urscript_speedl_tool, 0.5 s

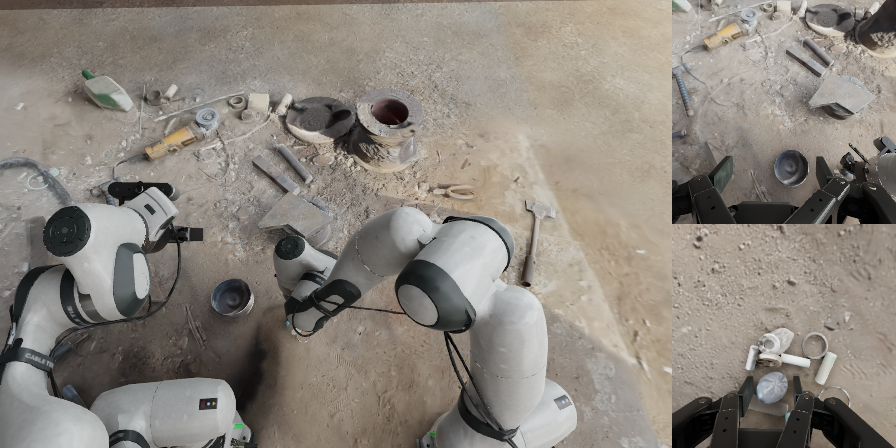R -130 1151 433, -3 100 -4, 53 -2 -85, 47. L -365 771 464, 3 86 51, 100 -1 -4, 89. Camera 1170, -2 85 53, 100 2 0

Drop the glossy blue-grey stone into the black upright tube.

speedl(in_tool([0.001, 0.001, 0.008, 0.01, 0.00, 0.00]), a=5) # right
rq_move(234) # right
speedl(in_tool([0.000, 0.000, 0.000, 0.00, 0.00, 0.00]), a=5) # left
rq_move(0) # left
